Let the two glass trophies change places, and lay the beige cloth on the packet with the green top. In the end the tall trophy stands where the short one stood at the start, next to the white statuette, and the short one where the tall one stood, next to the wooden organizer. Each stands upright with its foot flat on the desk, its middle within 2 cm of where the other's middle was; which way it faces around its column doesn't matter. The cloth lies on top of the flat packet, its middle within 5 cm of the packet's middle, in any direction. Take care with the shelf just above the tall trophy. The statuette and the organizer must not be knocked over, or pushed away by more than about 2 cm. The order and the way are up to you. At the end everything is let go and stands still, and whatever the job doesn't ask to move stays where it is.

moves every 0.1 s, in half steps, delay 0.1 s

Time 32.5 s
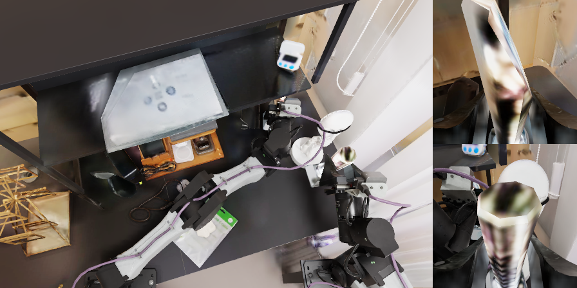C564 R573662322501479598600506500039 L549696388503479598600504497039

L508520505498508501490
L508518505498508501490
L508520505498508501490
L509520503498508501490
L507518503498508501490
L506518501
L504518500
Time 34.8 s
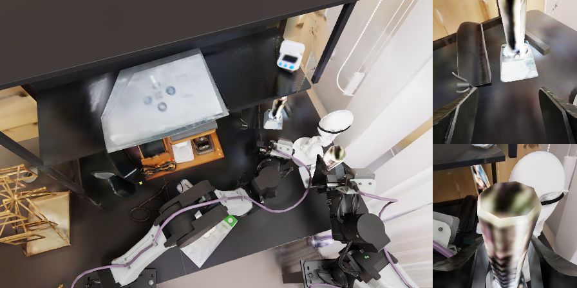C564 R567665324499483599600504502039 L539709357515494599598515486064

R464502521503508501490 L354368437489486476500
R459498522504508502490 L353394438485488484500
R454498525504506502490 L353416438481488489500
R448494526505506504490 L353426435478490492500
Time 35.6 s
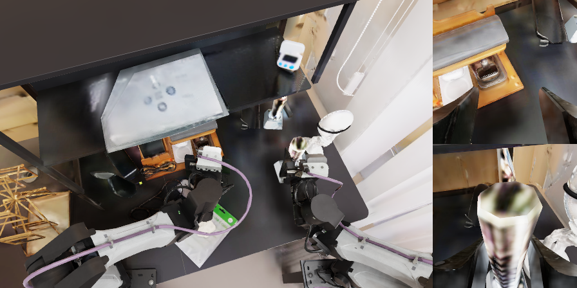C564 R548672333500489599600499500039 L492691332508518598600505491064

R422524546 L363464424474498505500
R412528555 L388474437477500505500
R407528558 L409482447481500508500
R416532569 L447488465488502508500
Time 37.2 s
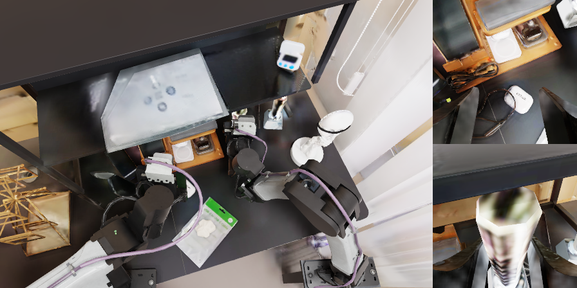C564 R514683367505484599600504496039 L468686317507535593599505491064

R501572497484492482490 L499492503
R501566497485492484490
R501562497485494484490
R502560496485494484490
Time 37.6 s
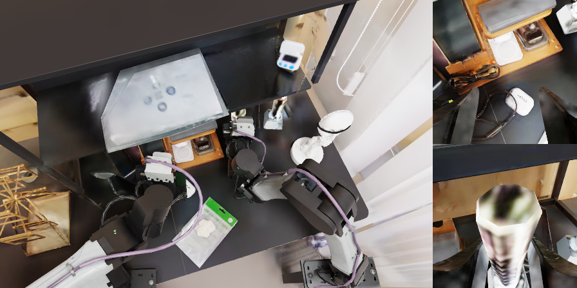C564 R513685368504485599600503497039 L467685318506534594599506491064

R502558496485494484490
R502560496485494484490
R502560496485494484490
R505556497487494484490
R507546496490496488490
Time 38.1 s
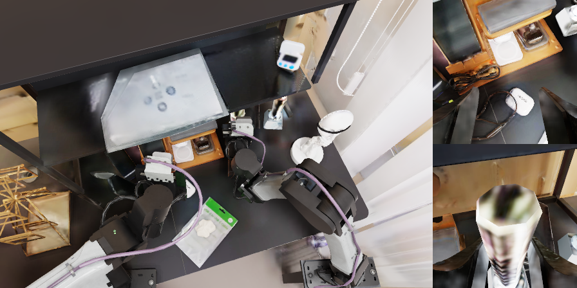C564 R513687368502486599600502498039 L467685318506534594599506491064

R507542493490498488490
R507542493490500488490
R506540491490500488490
R506540494490500488490
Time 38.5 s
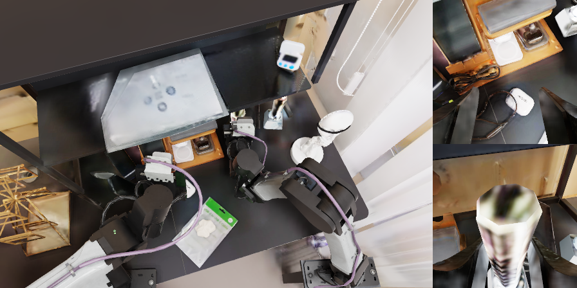C564 R513688368500486599600502500039 L467685318506534594599506491064

R504540495489502486490
R504540495489502486490
R504538495489502486490
R505538497489502486490
R506536498490502488490
R506534498490502488490
R500500500498502497490
R493464504507500507490
R493450504507500510490
R493438507505500511490
R493438504502500511490
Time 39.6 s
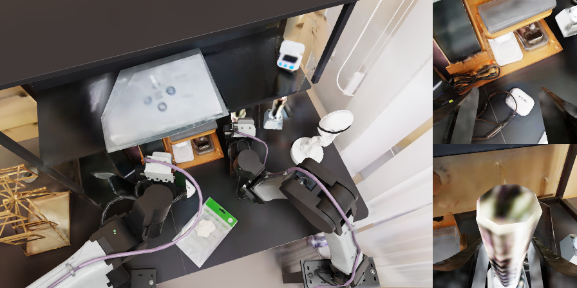C564 R513688368500485599600503500039 L467685318506534594599506491064

R492436503498502511490
R492438503500502512490
R493440504501502513490
R497440507506504513490
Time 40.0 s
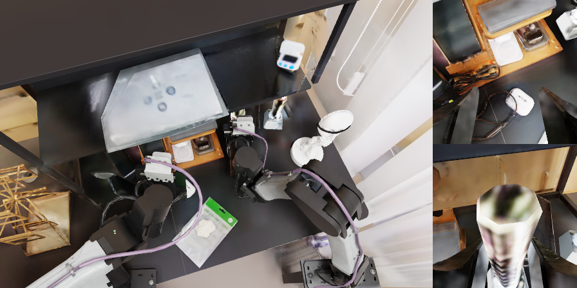C564 R513688368499491600600501501039 L467685318506534594599506491064

R497442507507504515490
R499456506507504510490
R499470503503504508490
R501478502502504506490
R501486502500504504490
R502486503
R502484503
R502486503
R501486502
R501484502
R501484502
R502484503
R499482503
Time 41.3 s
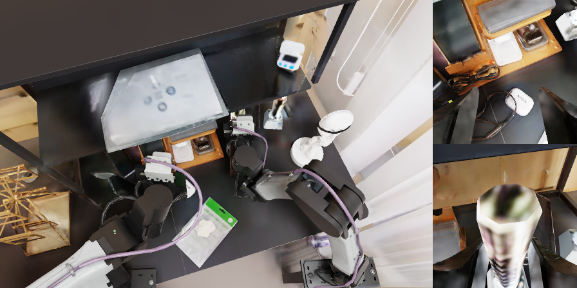C564 R513688368500492600600501500039 L467685318507534594599505491064

R499482503
R498484501
R498484501
R498484501
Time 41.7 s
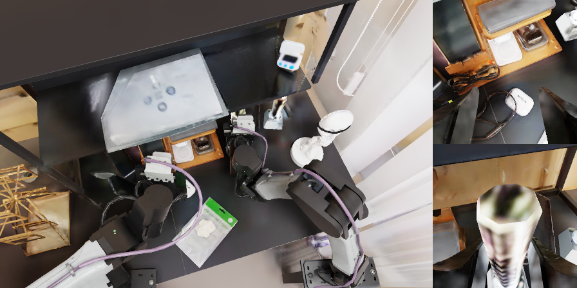C564 R513688368501493600600502499039 L467685318507534594599505491064

R498486501
R498486501
R498486501
R500486500
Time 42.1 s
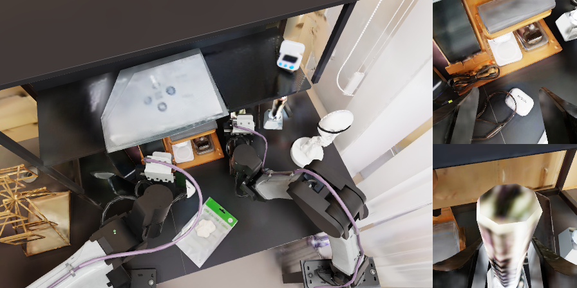C564 R513688368501493600600502499039 L467685318507534594599505491064

R500486500
R500488500
R500488500
R500488500
R500488500
R500488500
R500488500
R500488500
R500488500
R500498500500500500527
R501508497499500498527
R502506482496500498525
R502514466493500500500
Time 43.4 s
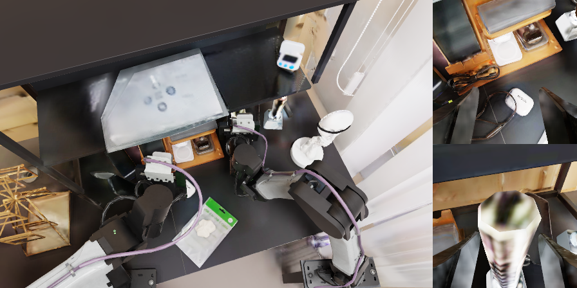C564 R513686368501492600600501499065 L467685318507534594599505491064

R501520432486500500500
R503528405481500496500
R504534392476502496500
R509536392475504497500
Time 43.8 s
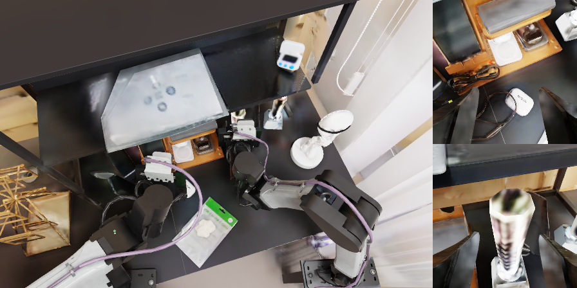C564 R512682358499494600600502501065 L467685318507534594599505491064

R513544413476506496500
R518550431478506495500
R519560459481508493500
R518564476485506491500
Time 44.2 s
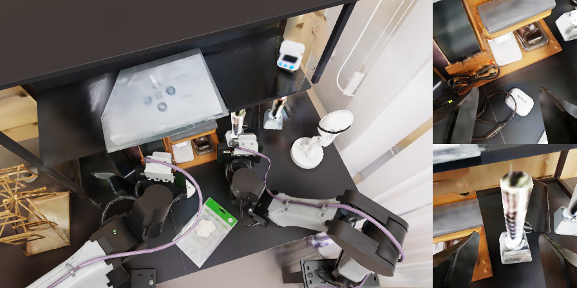C564 R512678345498499600600504502065 L467685318507534594599505491064

R514560489487506492500
R511556491488504493500
R509552492490502495500
R508550490490502495500
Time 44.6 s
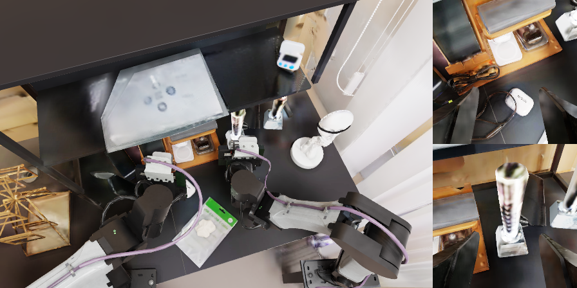C564 R513680344500501600600503500065 L467685318507534594599505491064

R506544491491502494500
R502534496494502494500
R499524498
R500522500
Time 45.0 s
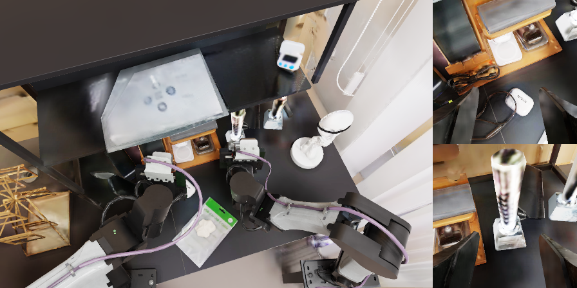C564 R514683343501504600600502499065 L467685318507534594599505491064

R500516500
R500508500
hold
hold
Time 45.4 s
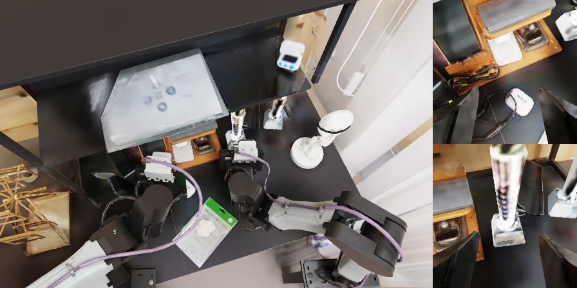C564 R514686343502505600600500498065 L467685318507534594599505491064

hold
hold
hold
hold
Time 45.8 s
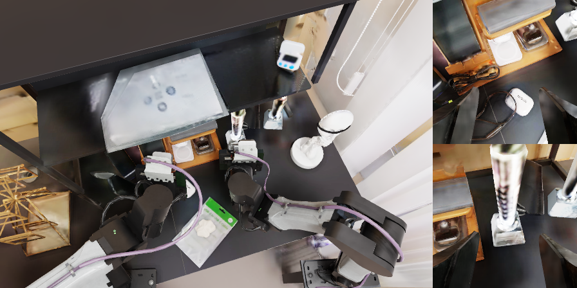C564 R514686343502506600600500498065 L467685318507534594599505491064

hold
hold
hold
hold
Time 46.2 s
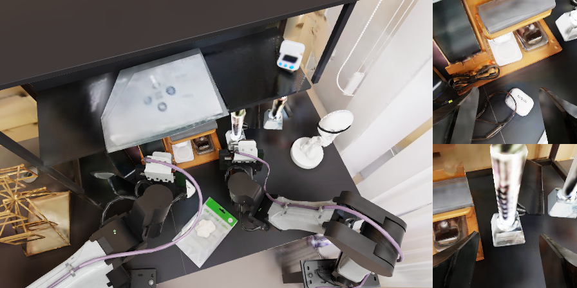C564 R514686343502506600600500498065 L467685318507534594599505491064

hold
hold
hold
hold
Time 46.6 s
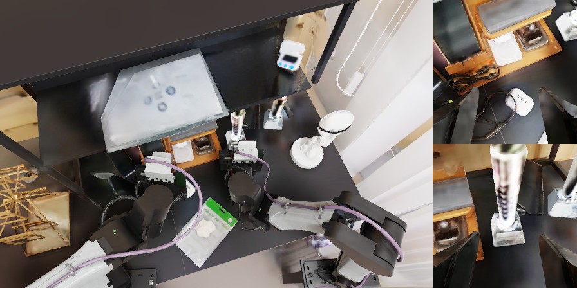C564 R514686343502506600600500498065 L467685318507534594599505491064

done
